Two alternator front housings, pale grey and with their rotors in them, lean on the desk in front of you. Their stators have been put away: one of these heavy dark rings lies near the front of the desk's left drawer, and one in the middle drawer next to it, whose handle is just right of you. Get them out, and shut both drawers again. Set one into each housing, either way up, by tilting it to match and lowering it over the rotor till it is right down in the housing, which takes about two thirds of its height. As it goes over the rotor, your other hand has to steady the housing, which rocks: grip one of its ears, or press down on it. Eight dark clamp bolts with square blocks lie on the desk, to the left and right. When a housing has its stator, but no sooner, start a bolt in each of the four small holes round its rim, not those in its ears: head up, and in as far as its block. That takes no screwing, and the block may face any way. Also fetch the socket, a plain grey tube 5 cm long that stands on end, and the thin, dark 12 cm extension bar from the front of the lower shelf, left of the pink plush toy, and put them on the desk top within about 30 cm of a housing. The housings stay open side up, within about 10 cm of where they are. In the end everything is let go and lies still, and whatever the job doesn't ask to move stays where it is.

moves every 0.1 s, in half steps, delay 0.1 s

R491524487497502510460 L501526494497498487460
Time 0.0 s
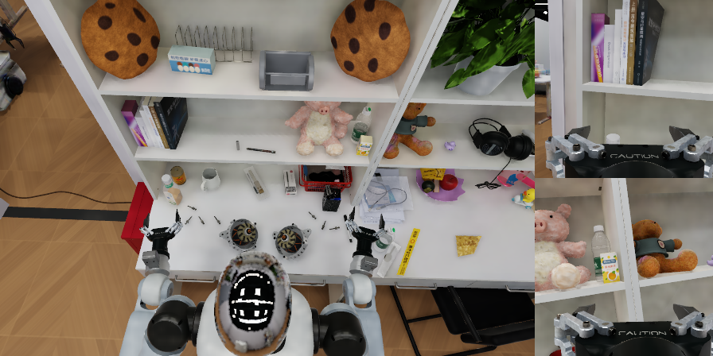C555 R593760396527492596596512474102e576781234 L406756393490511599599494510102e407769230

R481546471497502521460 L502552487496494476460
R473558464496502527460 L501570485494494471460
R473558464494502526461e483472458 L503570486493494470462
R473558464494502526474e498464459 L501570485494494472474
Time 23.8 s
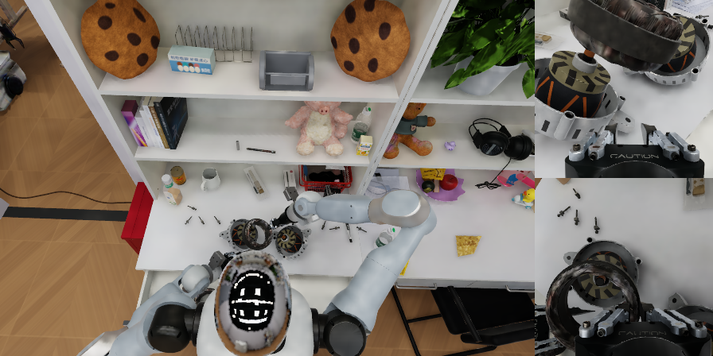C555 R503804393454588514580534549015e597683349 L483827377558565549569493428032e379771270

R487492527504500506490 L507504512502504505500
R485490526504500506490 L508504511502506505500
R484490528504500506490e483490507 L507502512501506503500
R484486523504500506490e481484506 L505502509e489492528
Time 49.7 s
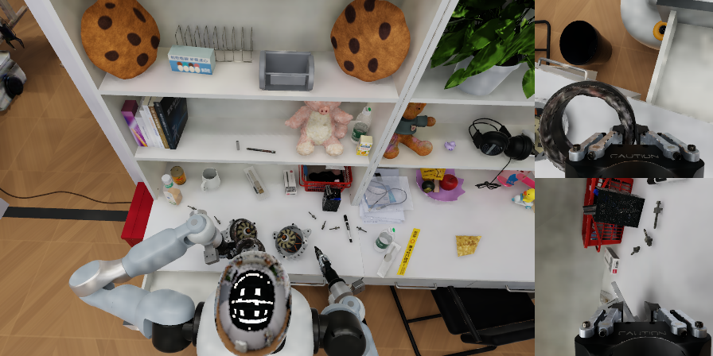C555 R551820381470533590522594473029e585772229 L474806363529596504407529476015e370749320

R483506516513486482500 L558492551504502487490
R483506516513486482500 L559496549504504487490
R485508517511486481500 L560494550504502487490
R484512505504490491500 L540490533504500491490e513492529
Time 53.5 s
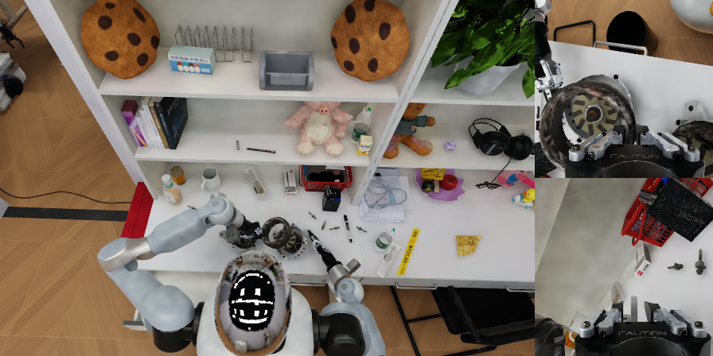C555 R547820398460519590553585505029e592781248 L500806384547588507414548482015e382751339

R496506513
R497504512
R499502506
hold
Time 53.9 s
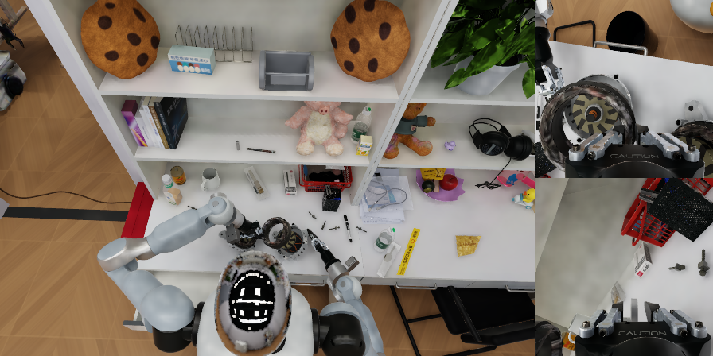C555 R546820400460519590553585505029e592782250 L500806384547588507414548482015e382751339

hold
hold
R500502500498500499470
R500502500498500499470
R500496500500500500481
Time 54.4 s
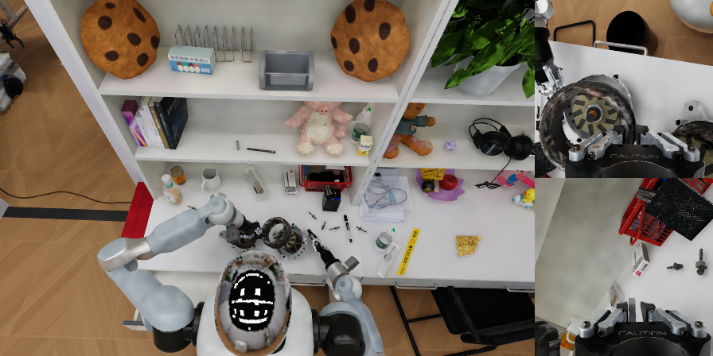C555 R546821401460520590553585504014e592782250 L500806384547588507414548482015e382751339

R503500499500500500492
R502500501500500500492
R502500501500500500492
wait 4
L504504500
L510508498
L513508497499500497490
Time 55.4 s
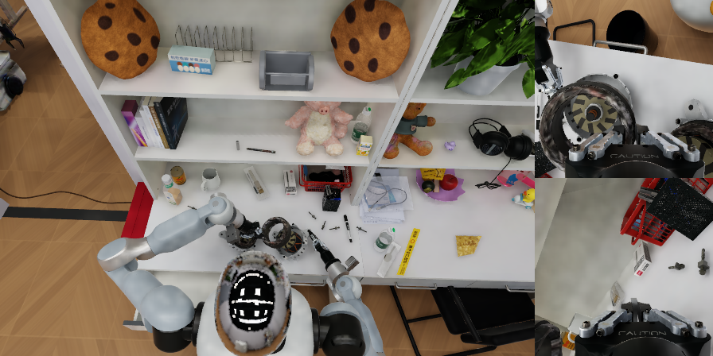C555 R546820401460520590553585505009e592782250 L500806384547588508414548482015e383752339

L512512493
L509516495
L512514495496500498490
L512514495
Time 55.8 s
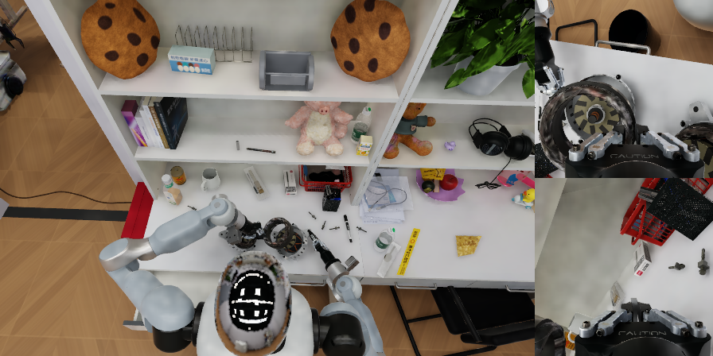C555 R546820401460520590553585505009e592782250 L502807384549587508415549482015e383753339

L511516496
L508516497
L508516497
L508518497
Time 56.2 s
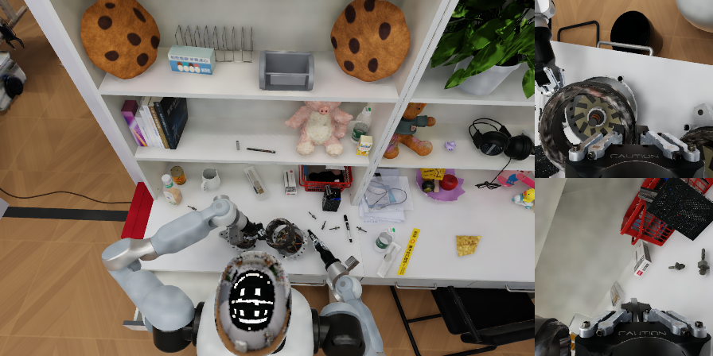C555 R546820401460520590553585505009e592782250 L503809384549587507415550482015e385754340

L509516495
L511516496
L510516498
L508516497
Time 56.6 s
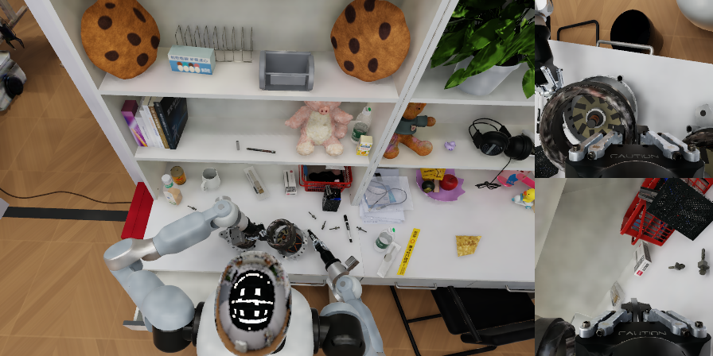C555 R546820401460520590553585505009e592782250 L505811384549587507415550482015e386755340

L509516495
L508518497
L509516495
L509516495
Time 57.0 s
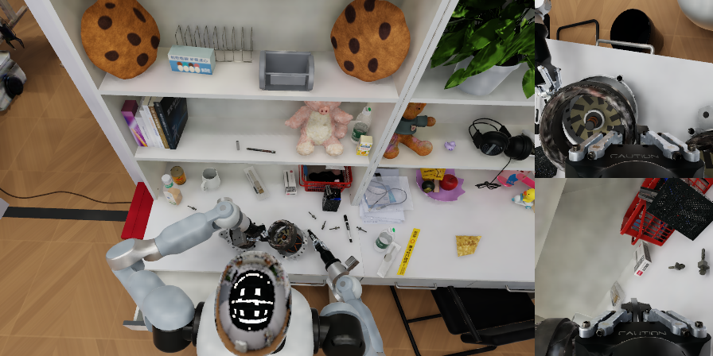C555 R546820401460520589553585505009e592782250 L506814384549587507415550482015e387756340

L511516496
L509516495
L508518497
L510518498
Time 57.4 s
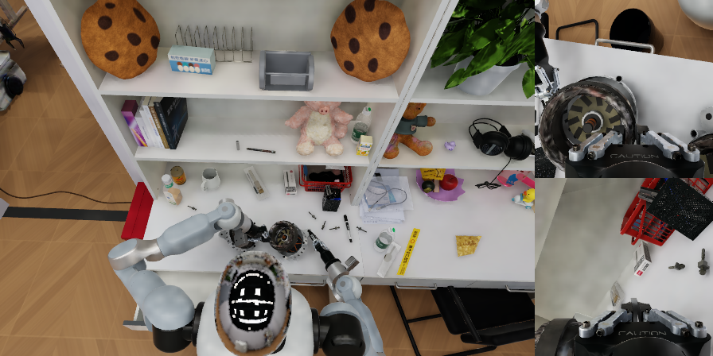C555 R546820401460520589553585505009e592782250 L507816384549587507415550482015e388757341

L509516495
L509516495
L509516495
L509516495
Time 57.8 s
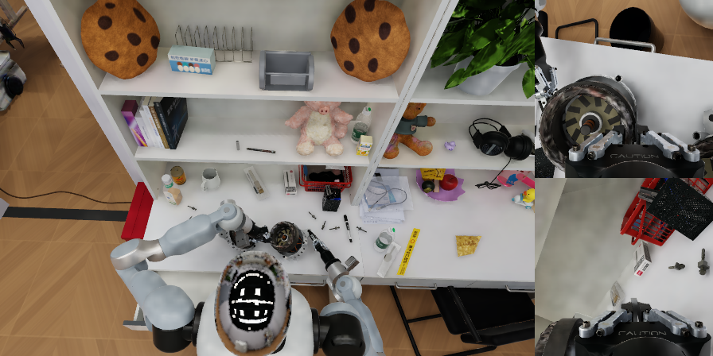C555 R546820401460520589553585505009e592782250 L508818385549587507415550482015e389758341

L509516495
L511516496
L509516495
L509516495
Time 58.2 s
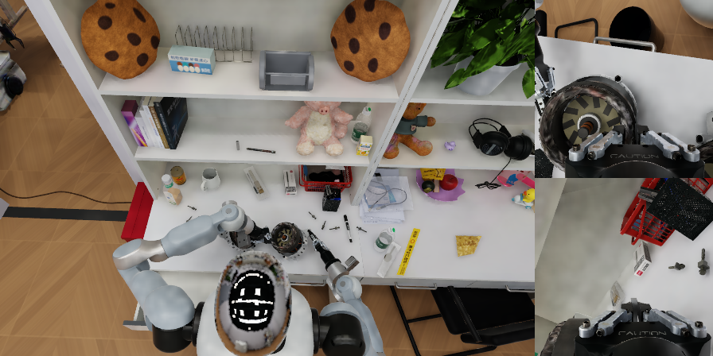C555 R546820401460520589553585505009e592782250 L510820385549587507415550482015e390759341

L509518495
L509516495
L511516496
L511516496
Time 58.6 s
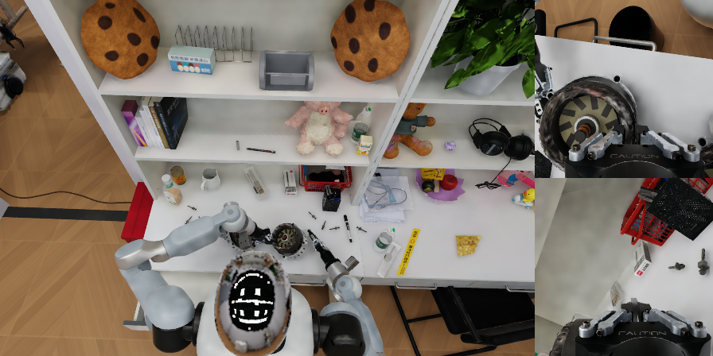C555 R546820401460520589553585505009e592782250 L511823385549587507415550482015e391760341

L509514495
L508516497
L510518498
L508516497
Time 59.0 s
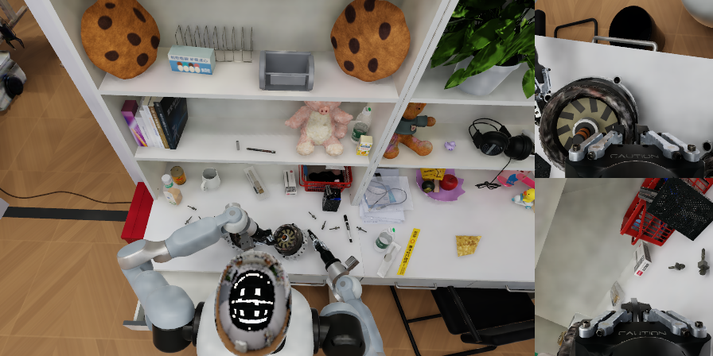C555 R546820401460520590553585505009e592782250 L513825385549587507415550482015e393762342

L507514499
L510516498
L508516497
L507514499
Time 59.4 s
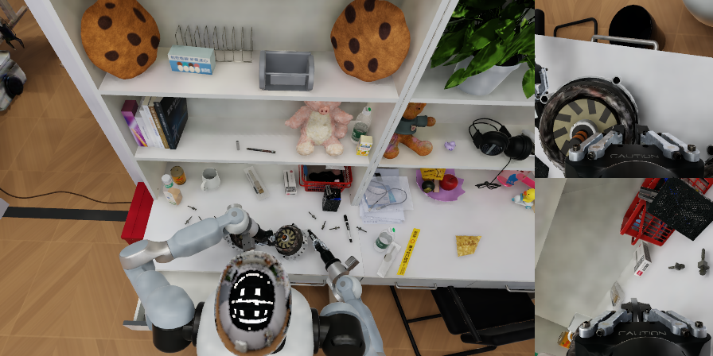C555 R546820401460520590553585505009e592782250 L514827385549587507415550482015e394763342

L507512499
L507512499
L505512498
L507512499
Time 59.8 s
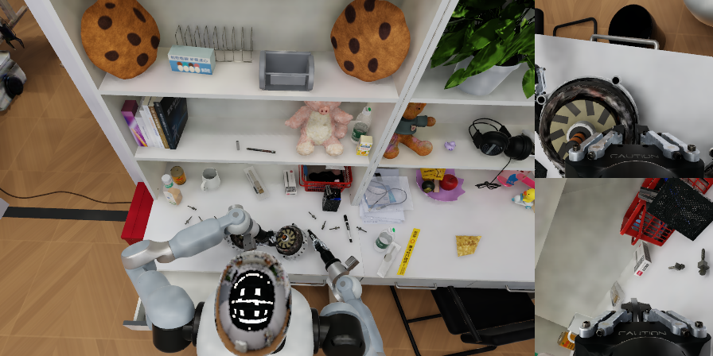C555 R546820401460520590553585505009e592782250 L515829385549587506415550482015e395763342

L508514497
L500500500
R495500497 L500500500
R495500497
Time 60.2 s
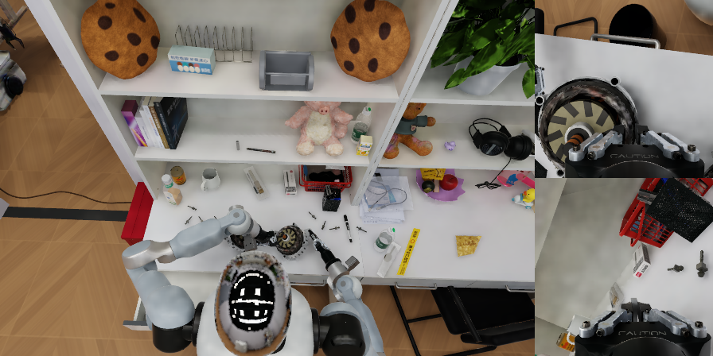C555 R546820401461520590553585504009e592782250 L515829385550587507415550482015e395764342

R495500497
R496500498 L498504499500500500514
R496500498 L496504500500500500509
R496500498 L496504498500500500506
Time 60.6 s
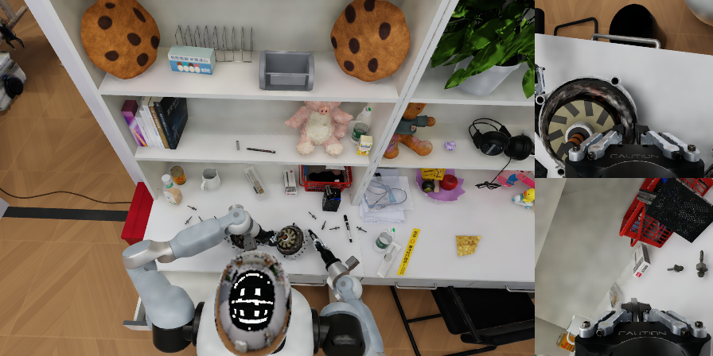C555 R546820401461520590553585504009e592782250 L515829386550587507415550482018e395764342

R495500497 L500506496
R495500497 L501506494
R496500498 L501506494
R496500498 L501506494
R496500498 L501506494
R496500498 L501506494
R496500498 L501506494
R496500498500500500522 L492492494
R496500498500500500522 L484480492
R498500499500500500518 L469466487499498502500
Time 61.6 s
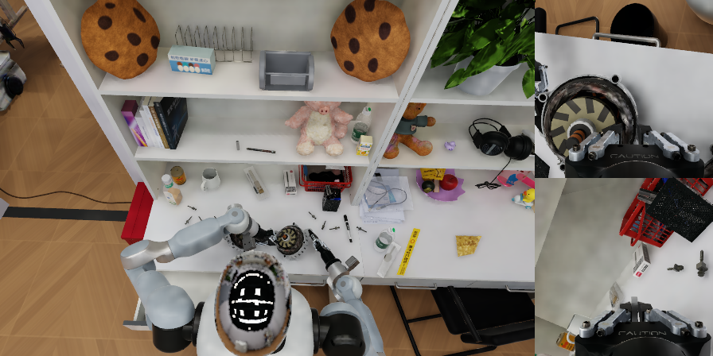C555 R546821401460520590553585504018e592782250 L514827386550586507416551482021e393762342

R502498501500502500505 L457458479497496501500
R505498494 L447478463496488498500
R510496485 L441506449493478496500
R513494482 L442524432489476495500
